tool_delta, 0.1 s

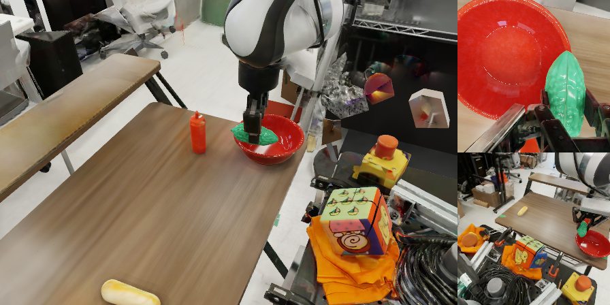R 55 469 623, 0 100 0, -21 0 -98, 38. Camera 570, 0 64 77, 100 0 0

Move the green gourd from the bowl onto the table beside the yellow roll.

R496535500500500508463
